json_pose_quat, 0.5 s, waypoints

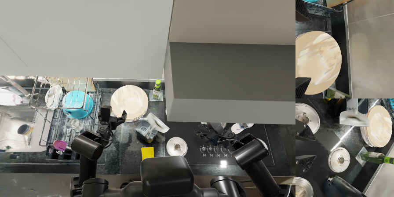R 351 -243 214, 48 40 -78, 69 -72 5, 31. L 476 226 210, 80 -12 -59, -15 -99 0, 103. Camera 36 54 1279, 43 -1 -90, -1 -100 1
{"right": {"position": [0.351, -0.243, 0.214], "rotation": [0.099, -0.873, -0.361, -0.313], "gripper": 0.031}, "left": {"position": [0.476, 0.226, 0.210], "rotation": [0.032, 0.888, -0.066, 0.453], "gripper": 0.103}}

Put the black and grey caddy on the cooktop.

{"right": {"position": [0.353, -0.039, 0.188], "rotation": [0.067, -0.875, -0.422, -0.229], "gripper": 0.030}}
